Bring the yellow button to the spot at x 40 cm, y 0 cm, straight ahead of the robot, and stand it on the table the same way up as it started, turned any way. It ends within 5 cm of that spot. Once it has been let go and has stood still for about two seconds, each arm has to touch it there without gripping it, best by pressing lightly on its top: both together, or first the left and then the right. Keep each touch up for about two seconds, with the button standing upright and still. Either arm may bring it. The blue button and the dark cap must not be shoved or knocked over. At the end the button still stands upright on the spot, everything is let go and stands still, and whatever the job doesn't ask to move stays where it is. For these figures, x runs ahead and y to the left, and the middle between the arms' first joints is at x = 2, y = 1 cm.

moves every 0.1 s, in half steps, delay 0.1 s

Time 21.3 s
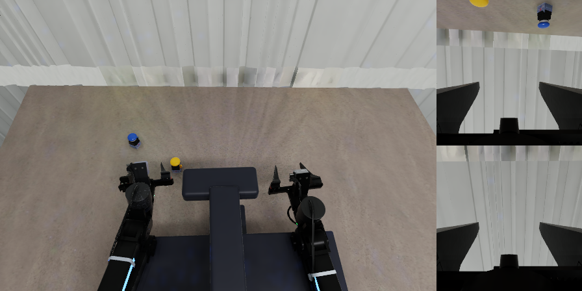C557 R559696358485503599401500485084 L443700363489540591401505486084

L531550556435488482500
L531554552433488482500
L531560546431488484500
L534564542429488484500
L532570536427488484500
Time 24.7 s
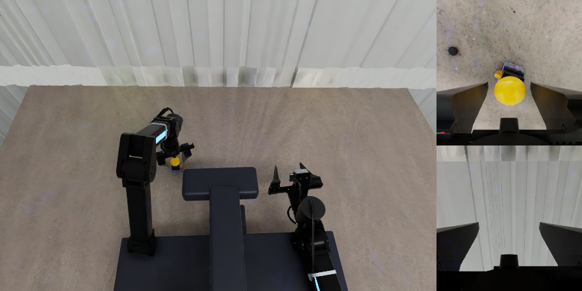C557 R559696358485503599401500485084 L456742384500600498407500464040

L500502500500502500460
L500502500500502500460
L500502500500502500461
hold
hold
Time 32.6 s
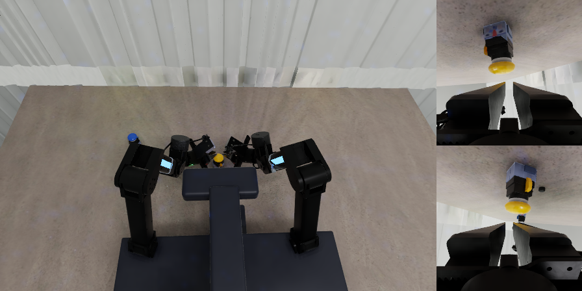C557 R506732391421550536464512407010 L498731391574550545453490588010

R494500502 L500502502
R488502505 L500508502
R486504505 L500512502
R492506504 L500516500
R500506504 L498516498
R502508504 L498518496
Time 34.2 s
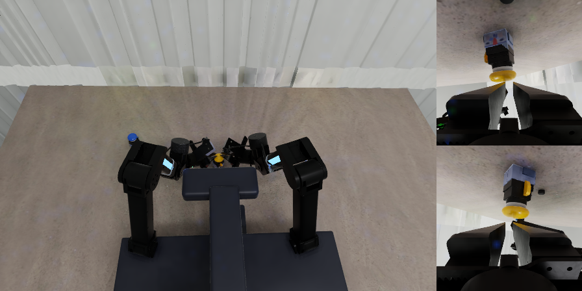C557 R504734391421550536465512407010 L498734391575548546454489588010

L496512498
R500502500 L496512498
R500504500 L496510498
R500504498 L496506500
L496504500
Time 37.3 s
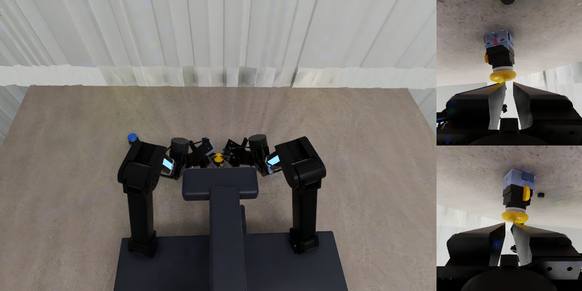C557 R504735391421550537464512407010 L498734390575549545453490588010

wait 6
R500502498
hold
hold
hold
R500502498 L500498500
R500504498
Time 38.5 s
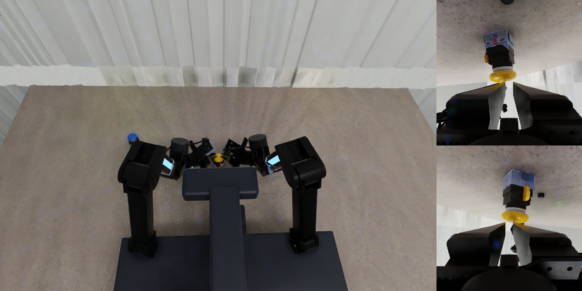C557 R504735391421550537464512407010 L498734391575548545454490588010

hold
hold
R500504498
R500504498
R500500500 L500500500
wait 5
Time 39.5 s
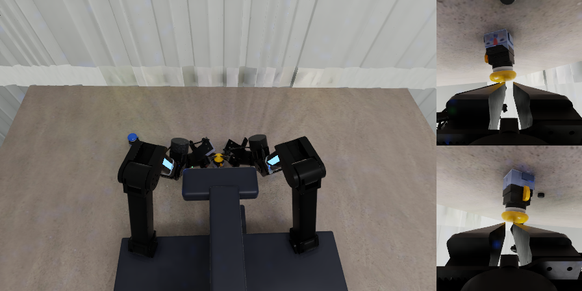C557 R504735391421550537465512407010 L498734391575548545453490588010

hold
hold
hold
hold
hold
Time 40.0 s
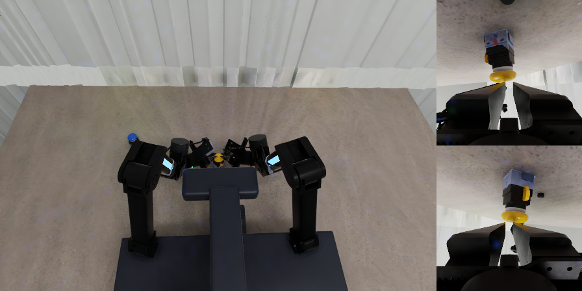C557 R504735391421550536465512407010 L498734390575548545454490588010

hold
hold
hold
hold
hold
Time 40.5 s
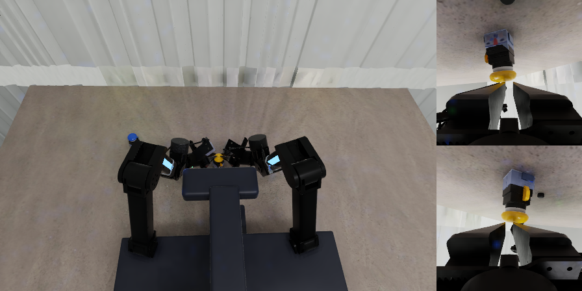C557 R504735391421550536465512407010 L498734390575548545454490588010

hold
hold
hold
hold
hold
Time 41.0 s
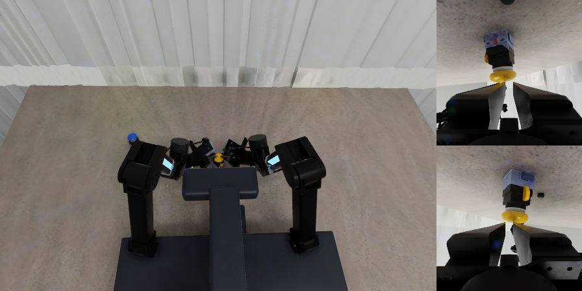C557 R504735391421550537465512407010 L498734390575548545454490588010

hold
hold
hold
hold
hold
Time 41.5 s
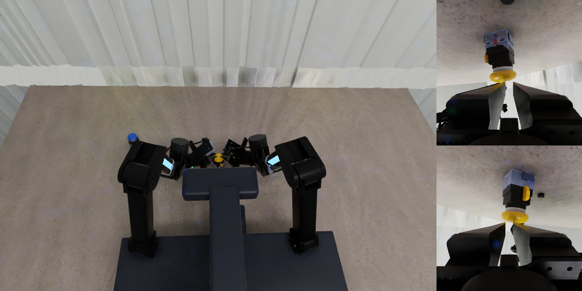C557 R504735391421550537465512407010 L498734390575548545454490588010

hold
R502488502 L498488502
R504478504 L496476504
R522454501502500502540 L480454497500500500540
R538432500506500504540 L464432494504502498540
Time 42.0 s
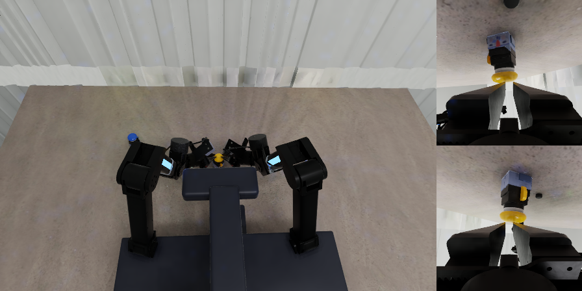C557 R507732390422551536464511407032 L495732389573552544452493588033

R561428486506498504540 L445420483508502494540
R576440472502496502540 L436428468508504494540
R574454466502494502529 L436442462506506496529
R566464468502494504514 L444450467508506496513
R542474474504494504500 L465462476508506496500
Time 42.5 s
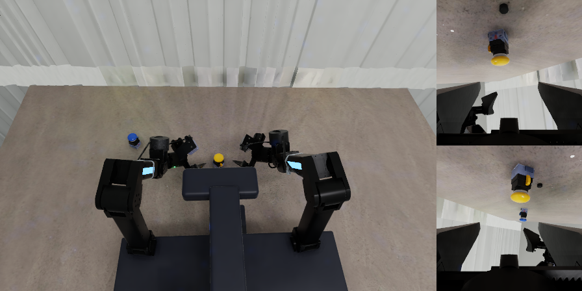C557 R523722385423551537463511408083 L480722382572552545451493587083

R525478483504496504500 L481470485508506494500
R508484494506496504500 L496472498508506494500
R502486500504496504500 L504474502510506495500
R498486502504496504500 L506474508510504497500
R498486502504498504500 L505474510510504497500
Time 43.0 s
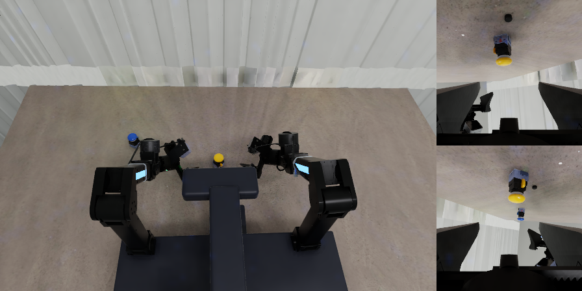C557 R526721383422552536464510407083 L477721379573552544452494588083

R498484506506498504500 L505474510510504497500
R498484506506498504500 L505474510510504497500
R498488504506498502500 L506478508508504496500
R498490504 L504486506506502498500
R498494502 L502494502
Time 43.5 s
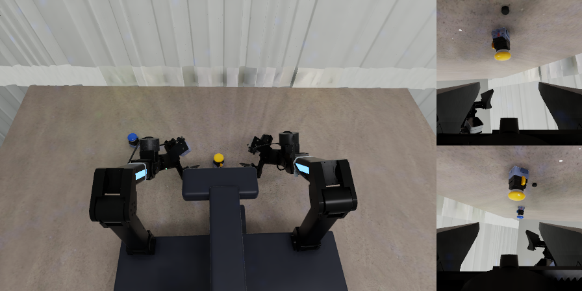C557 R526720383421550537464512407083 L478719380575550544454491588083

hold
hold
hold
hold
hold
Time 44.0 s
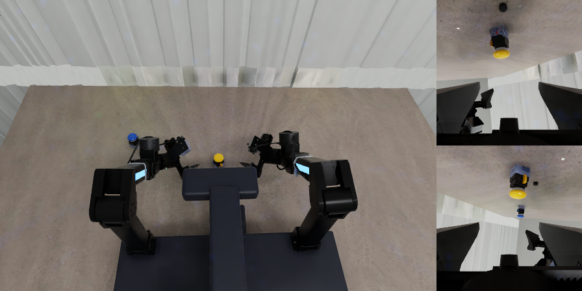C557 R526719383421549537464512407083 L478718380575549545454490588083

hold
hold
hold
hold
hold
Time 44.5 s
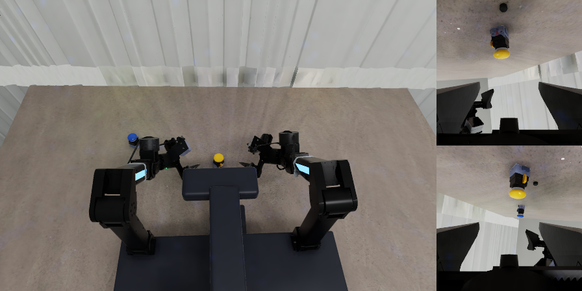C557 R526719383421549537464512407083 L478718380575549545454490588083

hold
hold
hold
hold
hold
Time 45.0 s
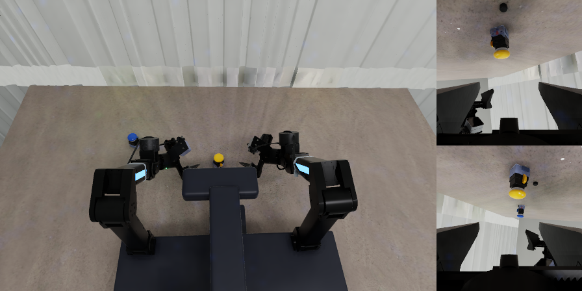C557 R526719383421549537464512407083 L478718380575549545454490588083

done
